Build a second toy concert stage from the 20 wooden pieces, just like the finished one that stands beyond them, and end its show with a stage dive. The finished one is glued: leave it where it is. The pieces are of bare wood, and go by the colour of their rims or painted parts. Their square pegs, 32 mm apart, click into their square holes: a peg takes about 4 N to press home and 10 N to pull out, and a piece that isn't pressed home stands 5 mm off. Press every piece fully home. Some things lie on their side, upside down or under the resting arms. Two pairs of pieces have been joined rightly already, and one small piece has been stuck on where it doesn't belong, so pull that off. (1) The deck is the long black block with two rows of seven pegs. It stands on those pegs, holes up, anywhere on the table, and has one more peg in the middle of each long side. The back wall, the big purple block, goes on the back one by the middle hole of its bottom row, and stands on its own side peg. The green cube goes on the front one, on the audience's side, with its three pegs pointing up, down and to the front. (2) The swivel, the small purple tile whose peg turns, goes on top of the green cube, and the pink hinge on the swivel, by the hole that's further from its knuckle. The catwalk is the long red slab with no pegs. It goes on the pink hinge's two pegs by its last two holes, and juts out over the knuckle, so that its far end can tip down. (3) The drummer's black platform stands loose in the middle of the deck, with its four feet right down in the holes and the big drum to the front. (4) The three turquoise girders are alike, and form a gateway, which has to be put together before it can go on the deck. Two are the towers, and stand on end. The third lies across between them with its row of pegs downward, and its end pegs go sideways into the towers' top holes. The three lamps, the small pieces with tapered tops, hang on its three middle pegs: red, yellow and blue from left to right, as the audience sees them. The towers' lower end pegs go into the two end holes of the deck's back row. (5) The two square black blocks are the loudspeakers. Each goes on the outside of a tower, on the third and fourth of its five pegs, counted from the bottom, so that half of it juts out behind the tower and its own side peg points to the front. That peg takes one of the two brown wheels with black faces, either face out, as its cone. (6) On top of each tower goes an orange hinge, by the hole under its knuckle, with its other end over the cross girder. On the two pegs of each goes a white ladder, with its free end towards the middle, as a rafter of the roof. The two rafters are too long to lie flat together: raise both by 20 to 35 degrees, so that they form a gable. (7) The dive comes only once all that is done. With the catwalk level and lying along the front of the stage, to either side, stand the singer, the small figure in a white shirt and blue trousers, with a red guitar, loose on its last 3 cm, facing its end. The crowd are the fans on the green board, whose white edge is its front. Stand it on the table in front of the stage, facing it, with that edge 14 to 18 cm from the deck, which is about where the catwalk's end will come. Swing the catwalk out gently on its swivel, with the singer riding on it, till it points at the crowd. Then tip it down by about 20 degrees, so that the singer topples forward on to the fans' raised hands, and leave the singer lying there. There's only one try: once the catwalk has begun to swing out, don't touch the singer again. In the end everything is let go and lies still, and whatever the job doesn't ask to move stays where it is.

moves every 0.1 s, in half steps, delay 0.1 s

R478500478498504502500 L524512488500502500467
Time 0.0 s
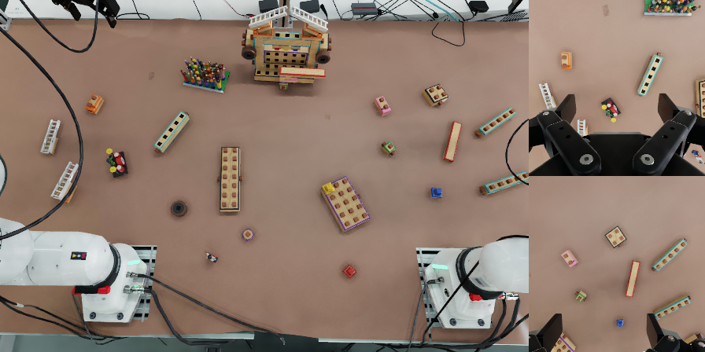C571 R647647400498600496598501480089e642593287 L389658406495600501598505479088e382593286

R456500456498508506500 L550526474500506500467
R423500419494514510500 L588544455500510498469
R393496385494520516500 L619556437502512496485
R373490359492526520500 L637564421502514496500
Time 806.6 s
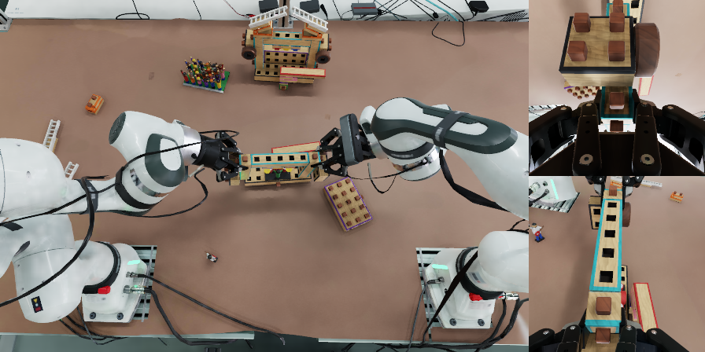C571 R527712337425566501491488599032e622592258 L481707334565575510493493600032e372590267

R506494504 L506500506
R504494498
R502494496
R500494494 L500502496
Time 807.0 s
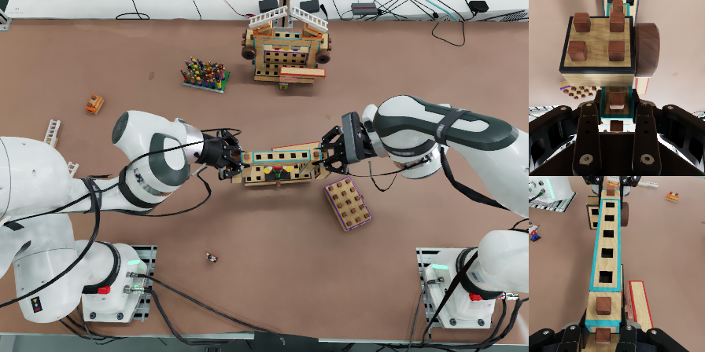C571 R528712338425566502492488599032e621592258 L482707335564576511492492599032e373590268

R500494494 L500502496
R500496494 L500500496
R500496494
R500498496
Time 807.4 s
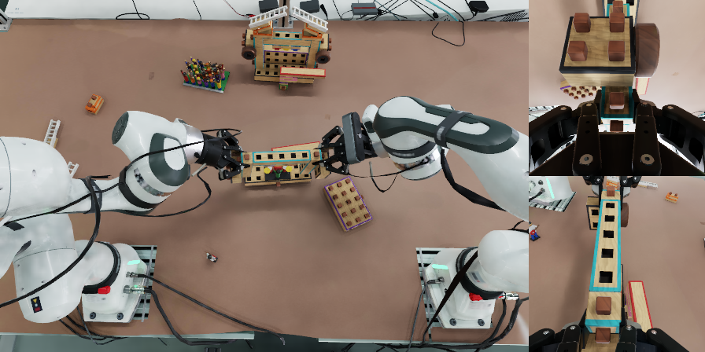C571 R528711338425566503492487599032e621592256 L482707335565576511492492599032e373590268

R500498496
hold
hold
hold
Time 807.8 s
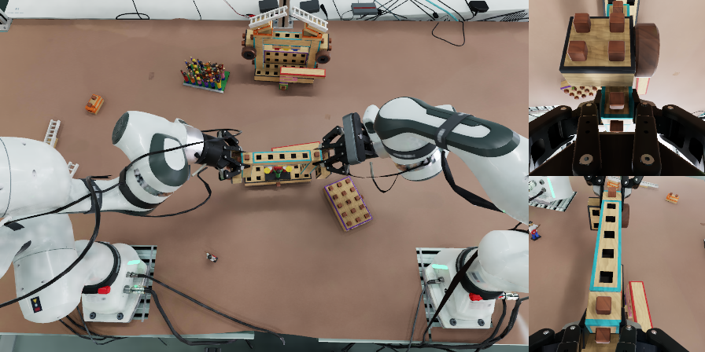C571 R529711338425566503491486599032e621592255 L482707335565576511493492599032e373590268

hold
R498502508494500500490 L500502506496502500490
R500502518492500498490 L502506516494504500490
R490502516488500498490 L492506514490504498490
R480504514486498498490 L482506512488502498490
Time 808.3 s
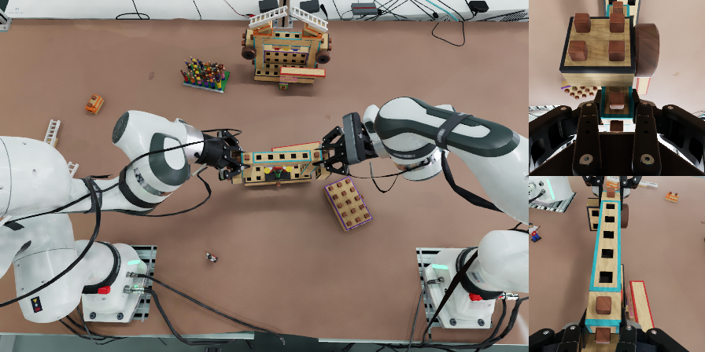C571 R529711338425566502492488599032e621592255 L482707335565575510493493600032e374590268

R486504508486498498490 L488506506486502498490
R494508504484498498490 L498506500486502500490
R508512508484496498490 L512506502486502500490
R520512516484496498490 L524508510484502500490
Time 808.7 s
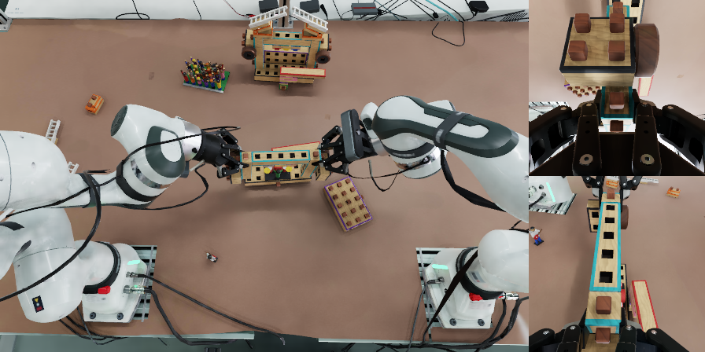C571 R528711337426568499493494600032e621592256 L481708335566575506493498600032e374590268

R518512528484496500490 L520508522484500500490
R512512538484498500490 L516508534484500500490
R496514538484498500490 L498510534484500500490
R480514536482496500490 L484510530484500500490
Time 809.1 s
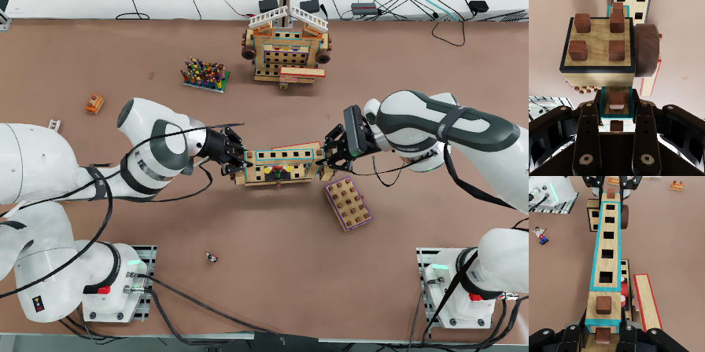C571 R531711339427569495493500600032e621592259 L484709337567574500494505600032e377590270

R474512524486496502490 L478506516486500500490
R472512516490496502490 L476502506490500502490
R484512508494496502490 L488500500494500502490
R494510504496496502490 L498500494
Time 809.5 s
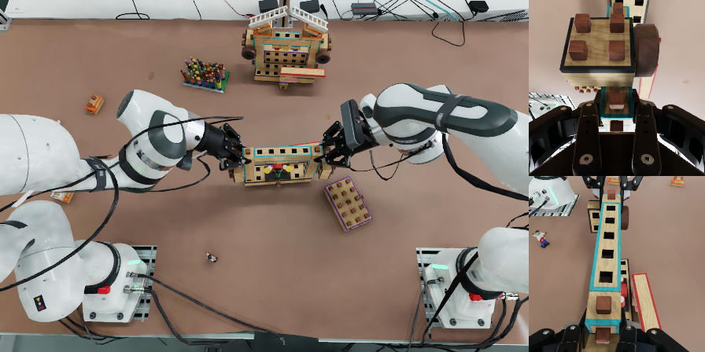C571 R529712340427568492494505600032e623592264 L483710339567574497494509599032e379590272

R500508506 L504498496
R506508508 L510498500
R502508512 L506498502
R500508514 L504498506
R494508514 L498498506
R490508512 L494498504
R490508510 L494498502
R490508508 L494498498
R492508508 L496498500
R494508510 L498498500
R494508510
R494508510
R494508510
R494508510
R494508510
R494508510
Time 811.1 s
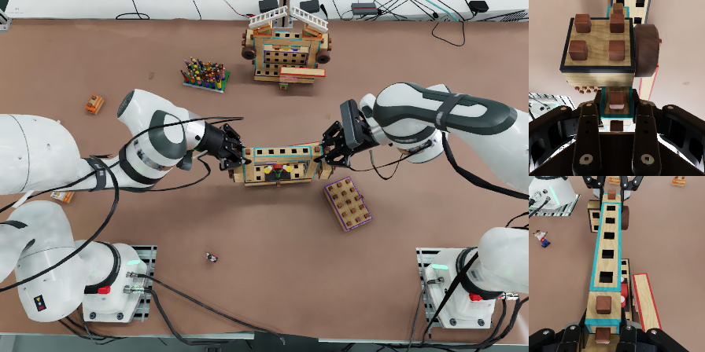C571 R530712341428568491493505600032e623592266 L483710339567574497494510599032e379590272

R496508508
R496506504
R498504502 L502496500
L504496500
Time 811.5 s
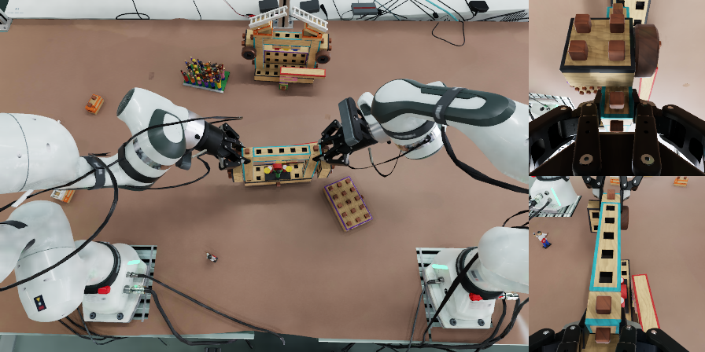C571 R529712341427567489492506599032e624592270 L482710339567575497493511599032e379590272

L506496498
L506496498
L506496498
L506496498
L506496498
L506496498
L506496498
L504496498
L504498498
R504502504 L508500504
R506506510502500498490 L512502510
R496510506 L500506504
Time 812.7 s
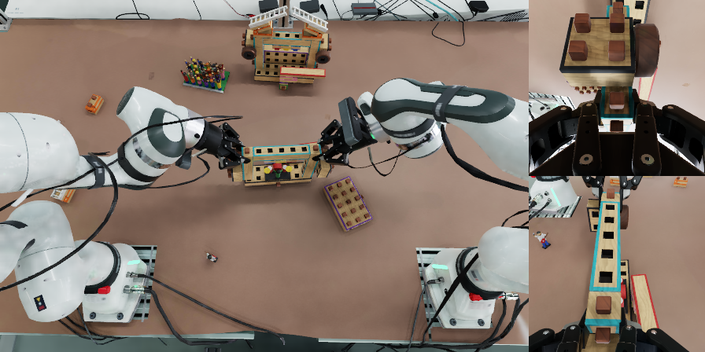C571 R529713342427568490492506599032e625592271 L482710340567574496493511599032e379590272

R484514498 L488512496
R488516488 L492516486
R494518480 L498518478
R506516484 L510518482
